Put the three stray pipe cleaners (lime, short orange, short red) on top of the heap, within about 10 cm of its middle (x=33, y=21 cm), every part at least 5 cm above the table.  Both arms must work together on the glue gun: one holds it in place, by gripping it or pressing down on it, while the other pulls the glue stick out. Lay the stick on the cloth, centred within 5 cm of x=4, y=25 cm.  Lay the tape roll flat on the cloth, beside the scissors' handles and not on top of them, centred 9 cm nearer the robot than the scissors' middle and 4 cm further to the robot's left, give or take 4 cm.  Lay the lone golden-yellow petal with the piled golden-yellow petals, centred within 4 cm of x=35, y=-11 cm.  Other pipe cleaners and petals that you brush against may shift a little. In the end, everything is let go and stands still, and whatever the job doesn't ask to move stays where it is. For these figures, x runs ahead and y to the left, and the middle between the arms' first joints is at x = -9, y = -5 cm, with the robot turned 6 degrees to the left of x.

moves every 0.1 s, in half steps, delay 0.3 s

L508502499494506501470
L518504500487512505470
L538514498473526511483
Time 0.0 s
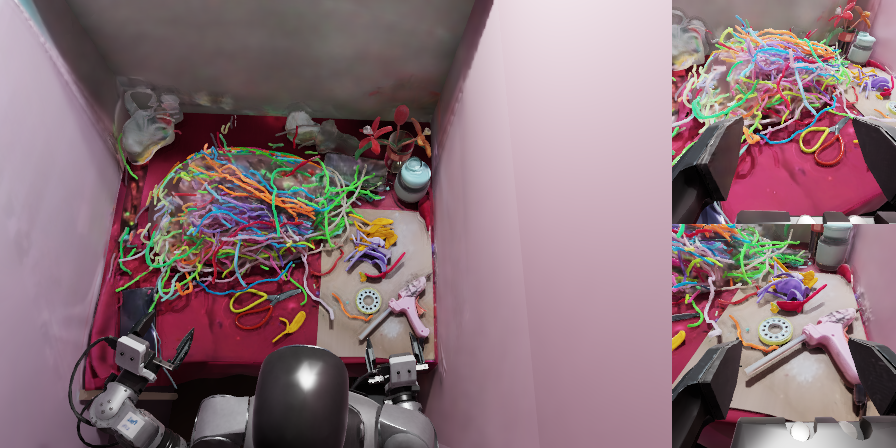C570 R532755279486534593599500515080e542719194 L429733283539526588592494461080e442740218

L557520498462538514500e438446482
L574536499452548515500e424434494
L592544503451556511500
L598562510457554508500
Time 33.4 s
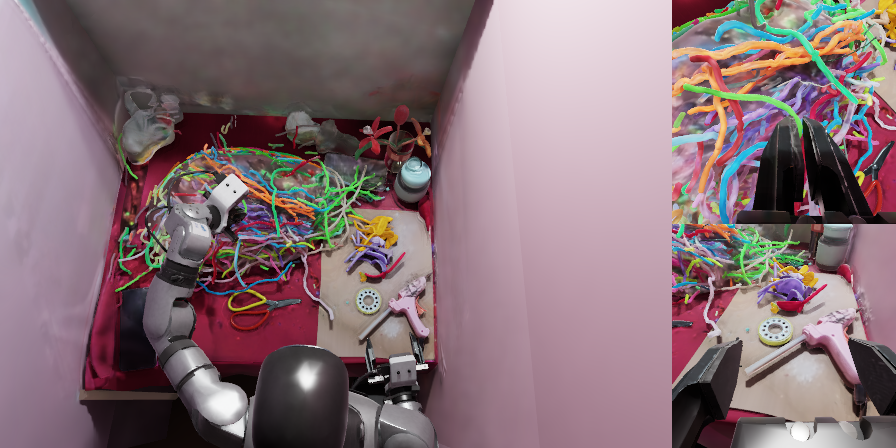C570 R532755279486534593599500515080e542719194 L457740340542581542572499431005e433708279

L500494502
hold
hold
hold
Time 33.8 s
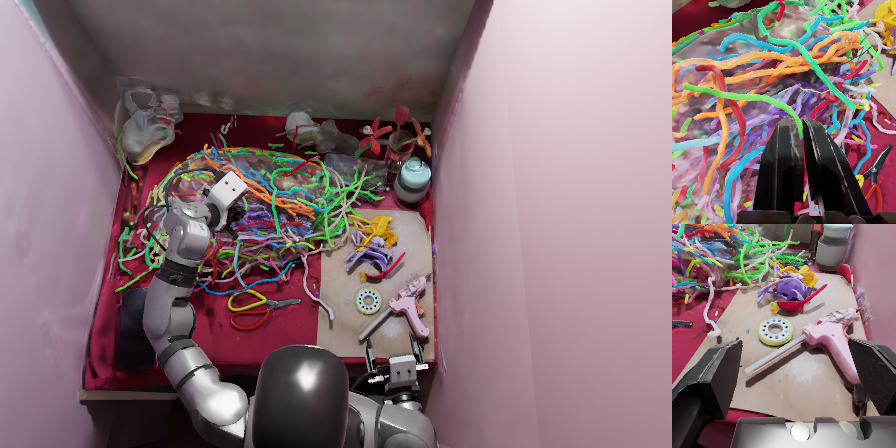C570 R532755279486534593599500515080e542719194 L457738341543579543572499431005e433707279

L500500500500500500540
L500500500500500500540
L498484498500500500535
L497466494500502500515
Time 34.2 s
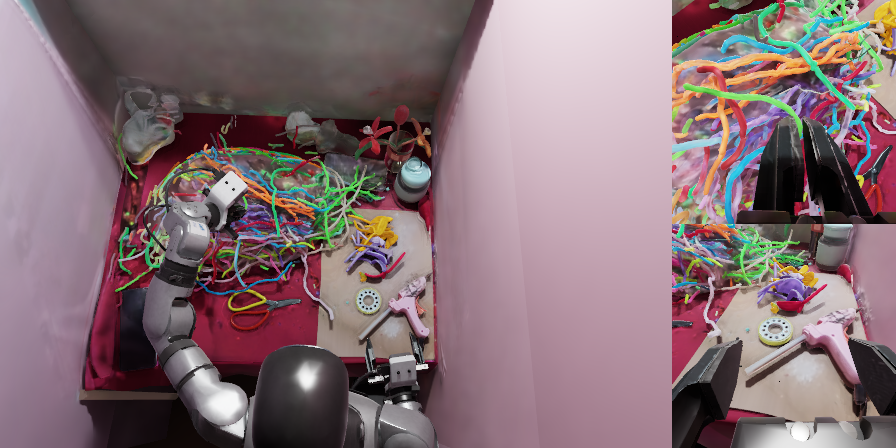C570 R532755279486534593599500515080e542719194 L457738341543579543572499431010e433707279

L500468478500514500505
L506482462498526500500
L522492424500550500500
L537500391498568498500
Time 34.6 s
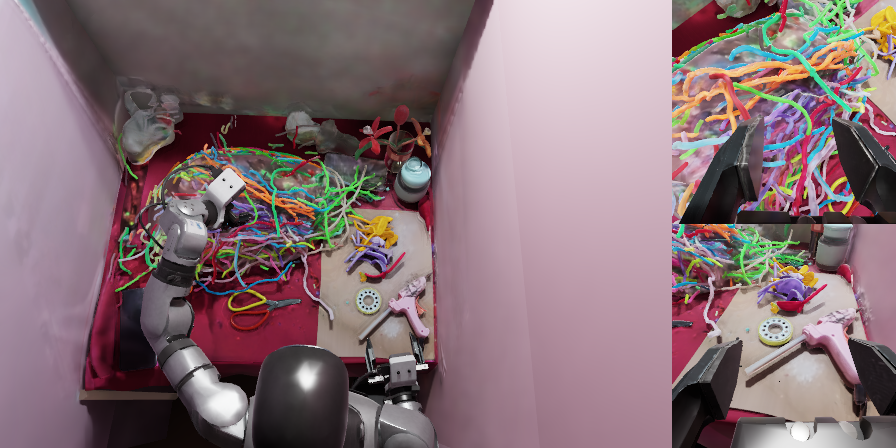C570 R532755279486534593599500515080e542719194 L457734340543578544571500430049e432705279

L556518367500560496500
L568526362505544494500
L571550371503516494500
L572562387504498496500
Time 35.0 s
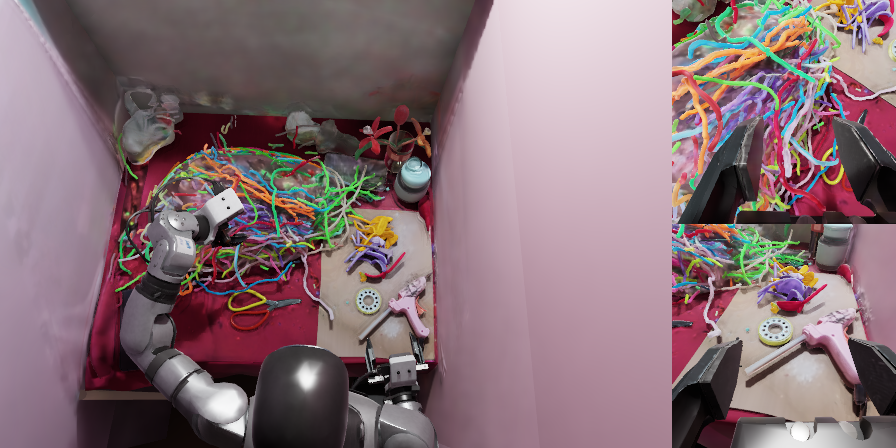C570 R532755279486534593599500515080e542719194 L458733327552579531550501414050e426705272

L570582405502492498500
L565596414500492502500
L559610430497494506500
L557620433495496510500
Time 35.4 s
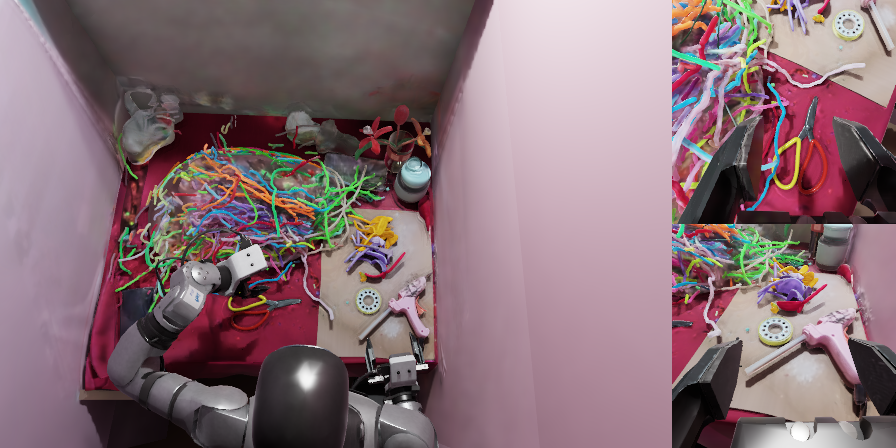C570 R532755279486534593599500515080e542719194 L470745304557578525541500409050e421714260

L539622454495500510500
L525618468495500508500
L512592483495502506500
L508568485
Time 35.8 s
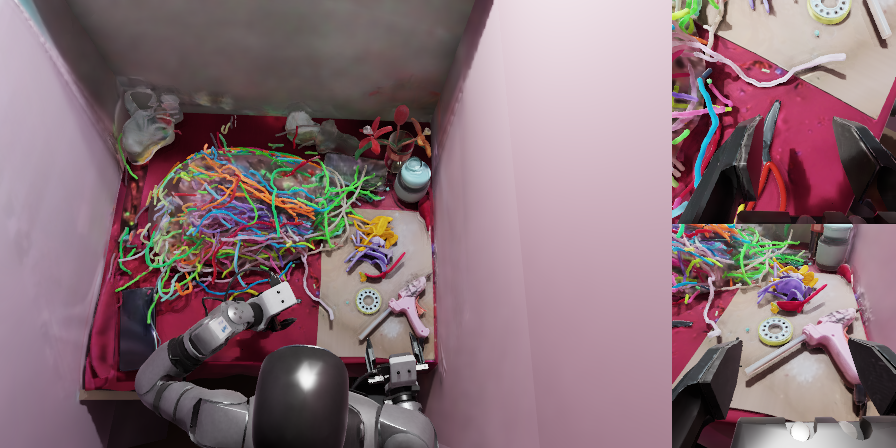C570 R532755279486534593599500515080e542719194 L482763293555579527544500410050e426729255

L504538484
L506522482
L506514482
L504512482
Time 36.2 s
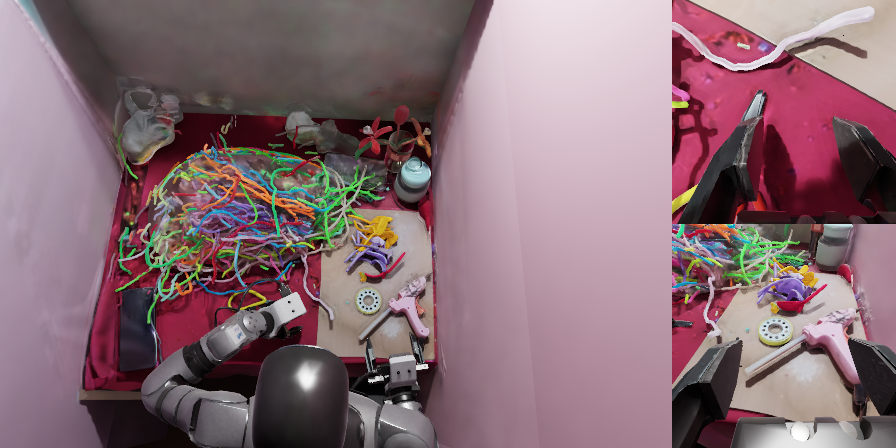C570 R532755279486534593599500515080e542719194 L483776292552581527544502410050e428733253

L504510482
L504510482
L503508486
L503504490
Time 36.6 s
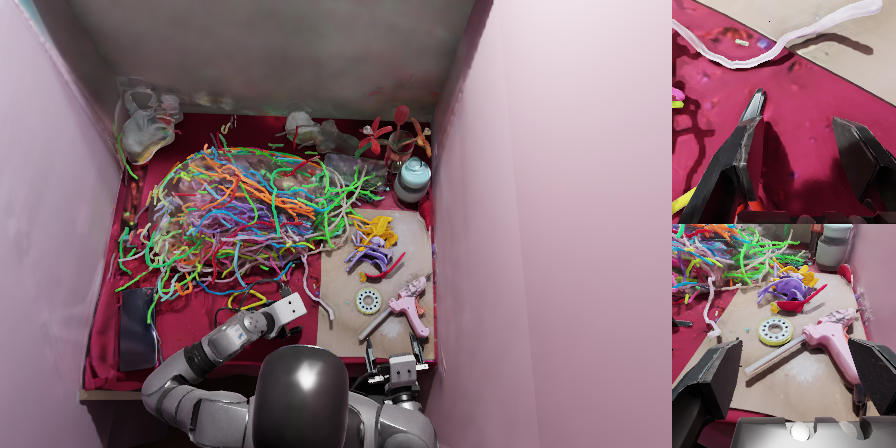C570 R532755279486534593599500515080e542719194 L483777292552581527544502410050e428733253

L503502494
hold
hold
hold
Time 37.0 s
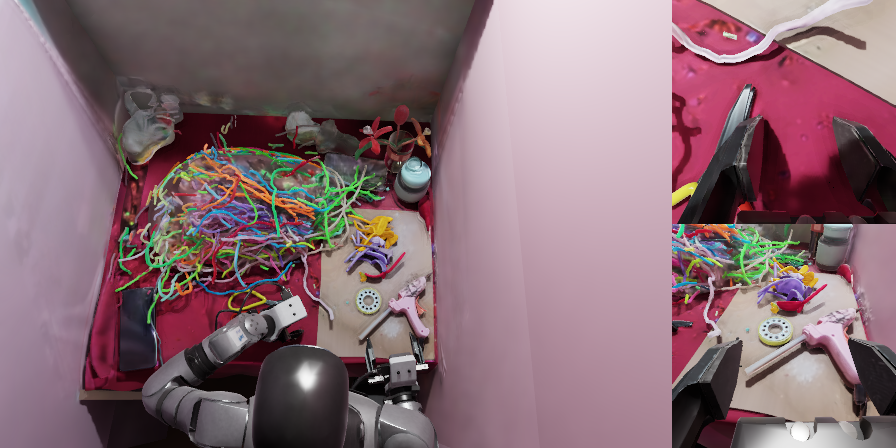C570 R532755279486534593599500515080e542719194 L484778290552582525544500410050e428733252

hold
L501500512
L500500524
L499500534
L498500536
L500502524
L497502512
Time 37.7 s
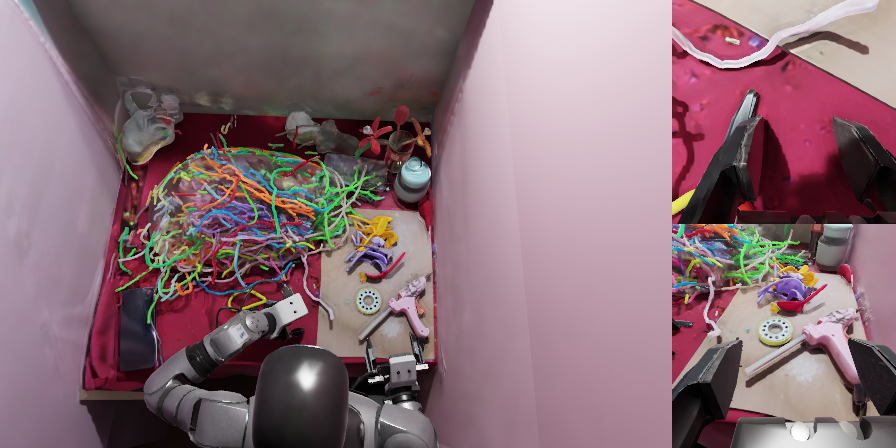C570 R532755279486534593599500515080e542719194 L484778292552581525543499410050e428733253

L497500506
L497500506
L497500506
L498500504
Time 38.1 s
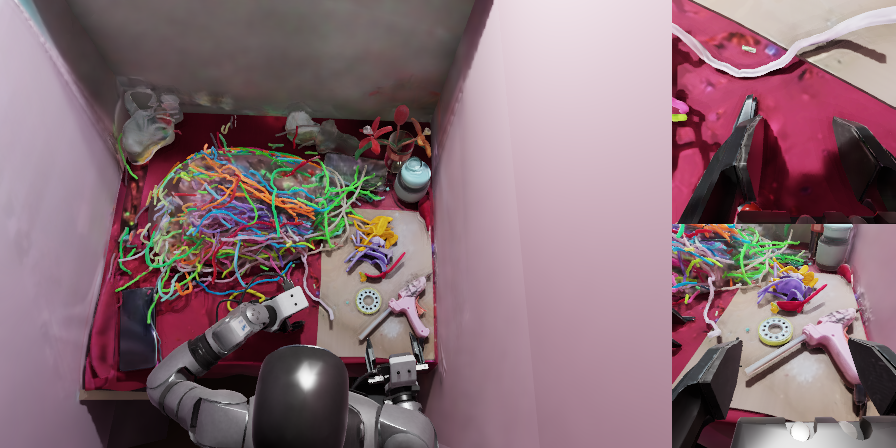C570 R532755279486534593599500515080e542719194 L485778295553581525543499410050e429733255

L498500504
L498500504
hold
hold
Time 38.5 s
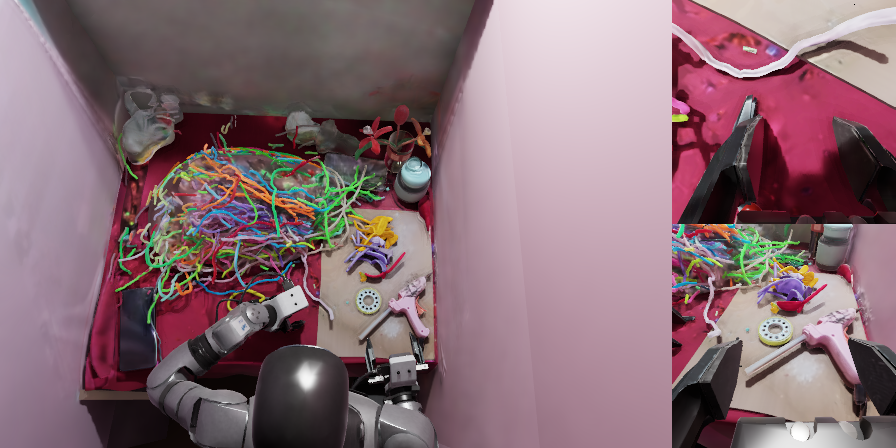C570 R532755279486534593599500515080e542719194 L485778295553581525543499410050e429733256

hold
R508504517498506500460 L498480500
R517510534496514500460 L496462500
R532518564492528499460 L507438491499498490500
R540526580488536501460 L520426484498494480500
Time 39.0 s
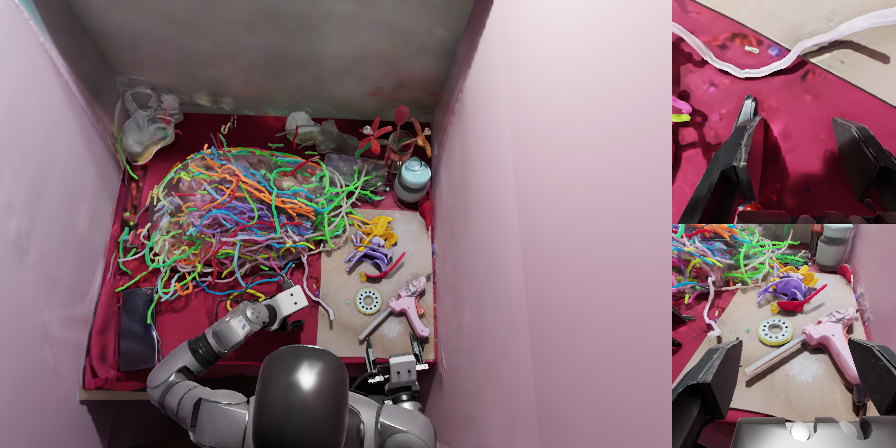C570 R532755280486534593599500515073e541721195 L484778295552582525544500410050e429733256

R543536587484538500465 L551430469492486461500
R546546581478534502483 L579440458487482446500
R532538545482522500500e502542564 L557462470490486461500e528536465
R517526512486510501500e513512525 L521480490498494484500e508512485
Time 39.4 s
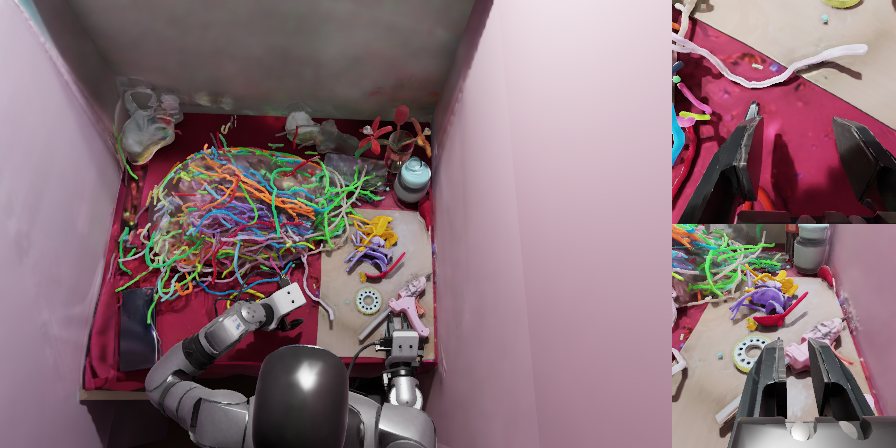C570 R537757293501535594600500499009e540731203 L486769294556578526546496412050e429733255

R511524509488504501500 L558488480494488481500
R503516512494502503500e514508522 L559490478494490481500e548534485
R510522523490504503500 L592488463489484473500
R506516517494502501500 L602504464487482485500
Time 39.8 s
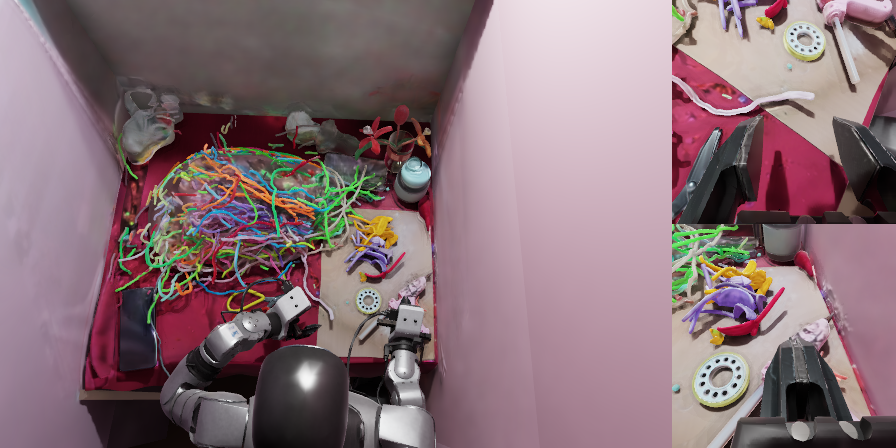C570 R542761301513543589599499487000e540739213 L494763290568568528551483416050e434739251

R503508512 L637508458485480486500
R502504502 L597522472490486503500
L571522475491492507500e555504494
R500498504 L538514482497498506500e518500502
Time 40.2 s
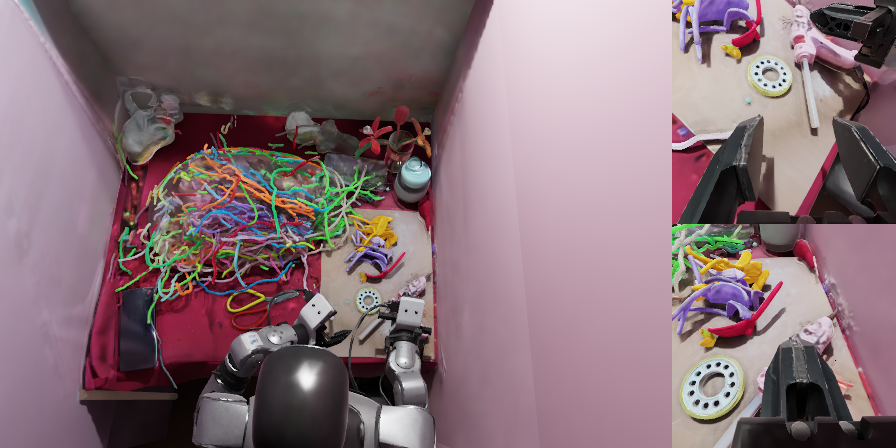C570 R543765304513548587599499485000e542741218 L512762286574558534559469425050e450747246

R500496504 L530498479496504498500
R500496504 L520492480499506494500
R500496502 L516492482499506494500
L516490484499506494500
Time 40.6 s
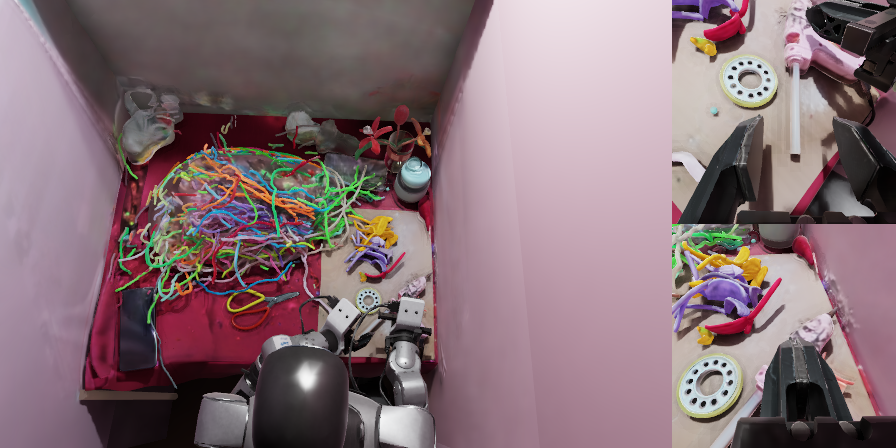C570 R543765304513548587599499485000e542741218 L521766285567564538567471432050e460749245

L518490484499506494500
L514492485499506494500
L507496491
L505496494
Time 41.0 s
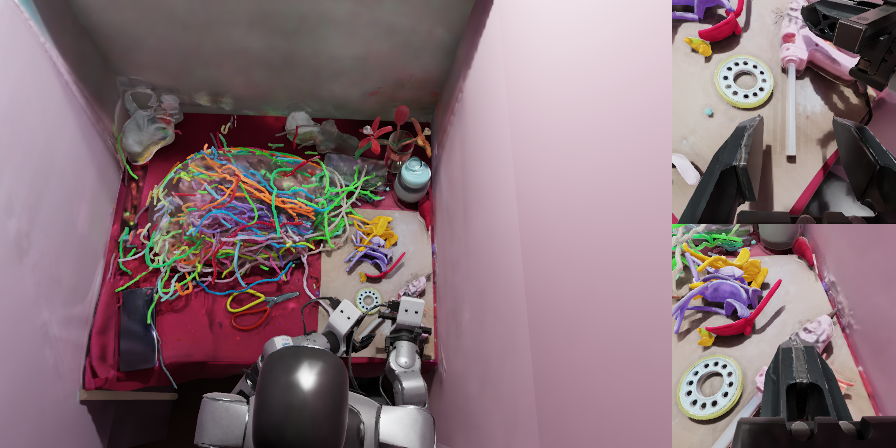C570 R543765304513548587599499485000e542741218 L522766285567563538567470432050e460749245

hold
hold
hold
hold
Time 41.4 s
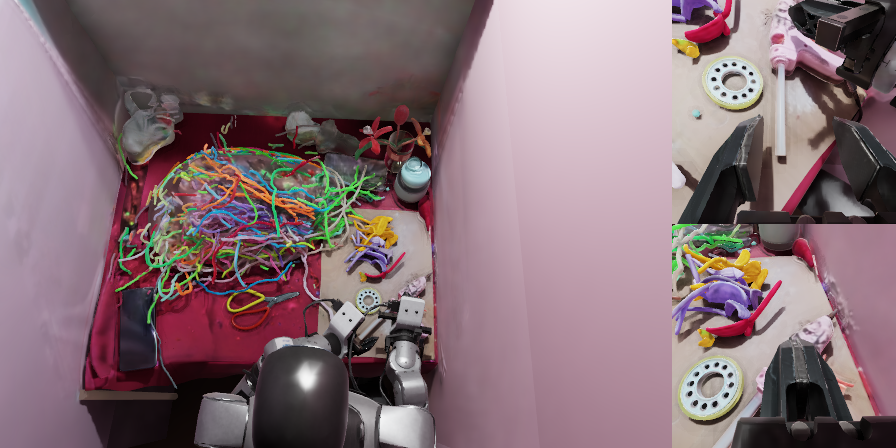C570 R543765304513548587599500485000e542741219 L523765283570562536564469430050e460749244

R504518502492500501500 L502514500500500500477
R506534505484500502500 L506528503500500500477
R504544498482500502500 L505546507500500502487
R501546488484500502500 L503554508
R499540486488500503500 L503546508
R497538486490500503500 L501534508
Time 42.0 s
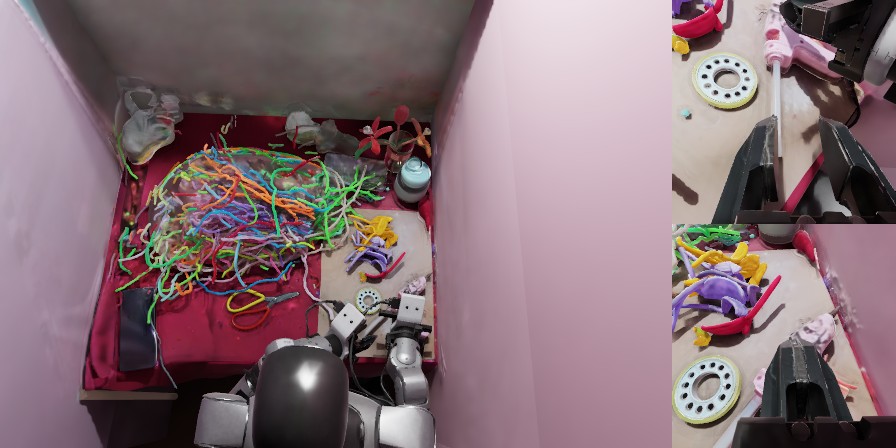C570 R544768305513552585599500485000e542742220 L525767283571561535563467430029e459749244

R498536484488500501500 L497520506
R498534482486498499500 L495512506
R500532480484498498500 L495506506
R500532480484498498500 L493506505
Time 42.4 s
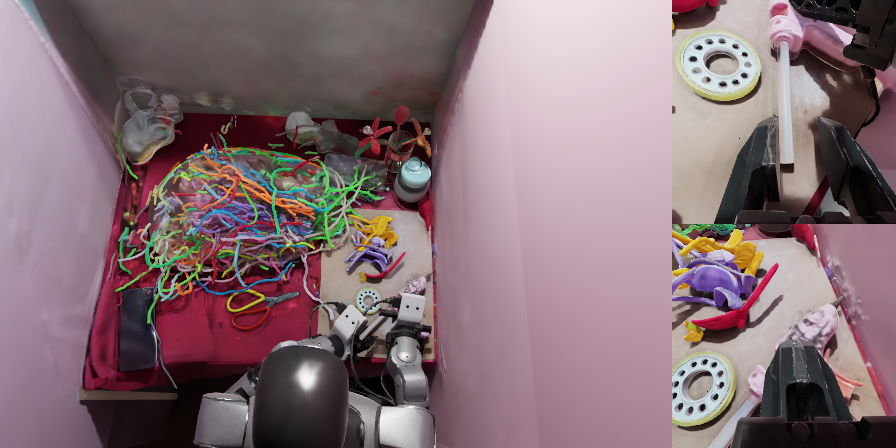C570 R544770305513552584599501484000e542742221 L526774283571561534563467430028e457749244

R500534480484498498500 L493504505
R498532482486498499500 L493504505
R498532480486498499500 L495504506
R500532480486498499500 L498502504
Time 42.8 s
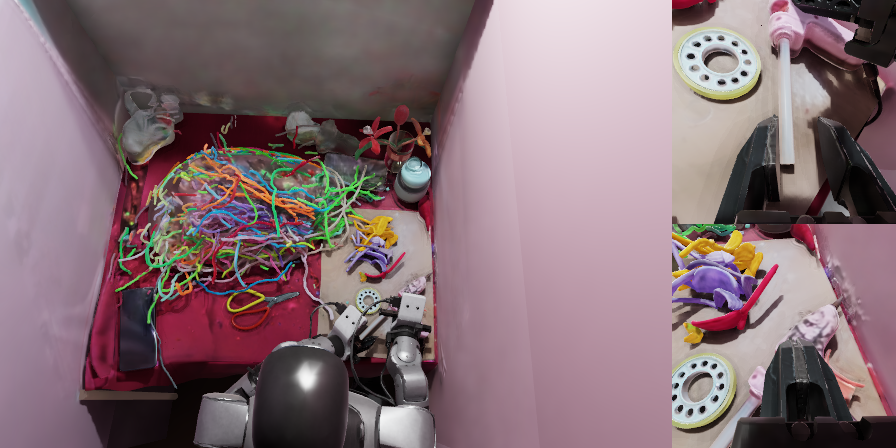C570 R544770305513552584599501484000e542742221 L526775283571561535563467430028e456749244

R500532480486498499500
R500532480486498499500
R500532480486498499500
R500532480486498499500 L495500506500500500473
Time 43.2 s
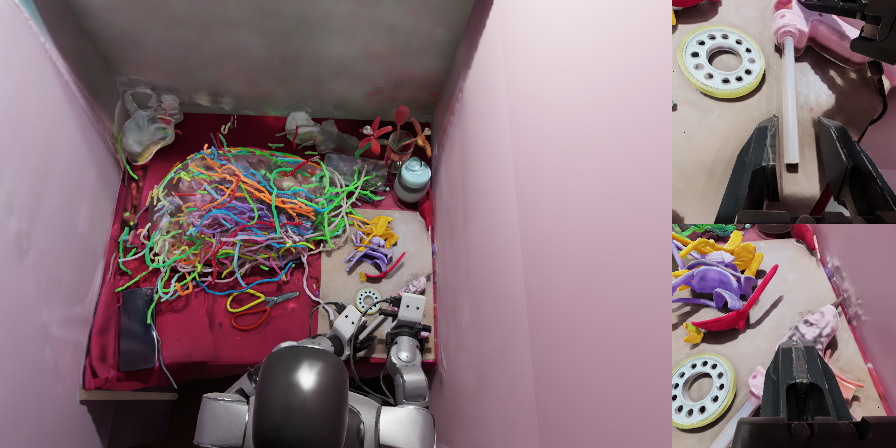C570 R544770305513552584599501484000e542742221 L525775283570562535563468430028e456749244

R500532480486498499500 L493500509500500500473
R500532480486498499500 L495498508500500500487
R500532480484498498500 L500496504500500498492
R500532480484498498500 L490496495500500498492
R500532480484498498500 L479496486500500498492
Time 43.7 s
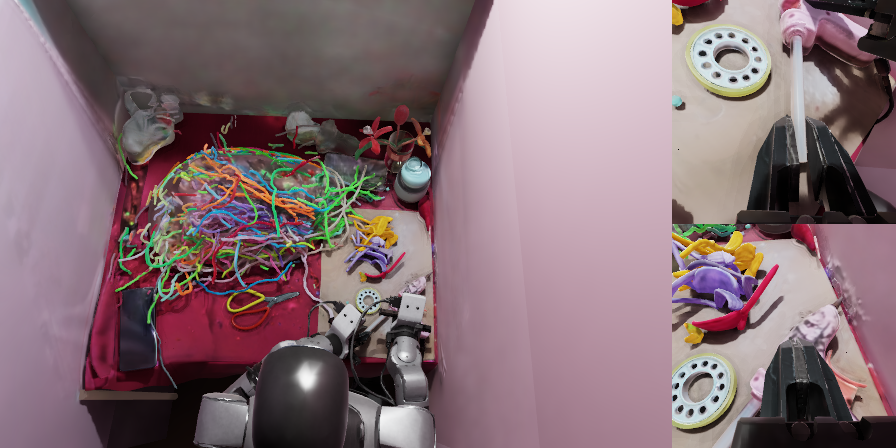C570 R544770305513552584599502484000e542742221 L524776284570562535564469430009e456749244

R500532480486500499500 L474496479
R502532480486500499500 L475496473
R504532480486500499500 L490492483
R502532480486500499500 L499490492
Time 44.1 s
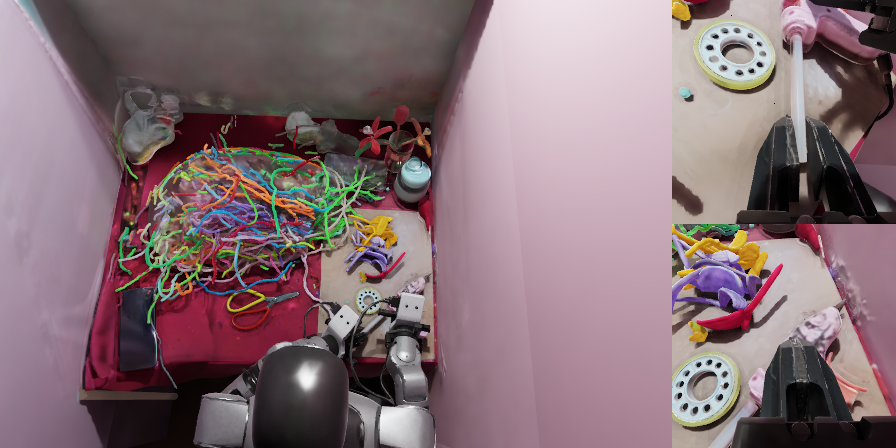C570 R543770305511552584599502485000e542742221 L521776283570562536564469429009e454748243

R502532480486500499500 L504492496
R504532480484500496500 L504494496
R502532480484500496500 L504496496
R502532478484500496500 L504496496
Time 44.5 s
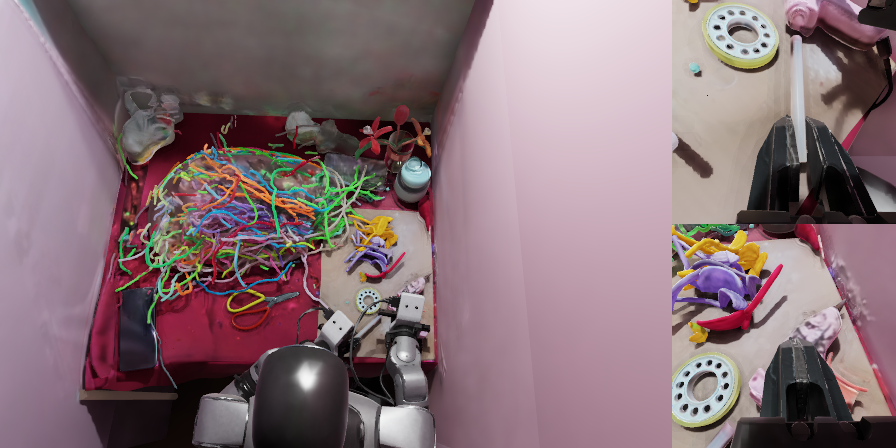C570 R543770305512552585599502485000e542742221 L519776281569562536564469429009e451748241

R504532478486500499500 L502496496
R502532480486500499500 L502498498
R504532480486500499500
R504532478486500499500
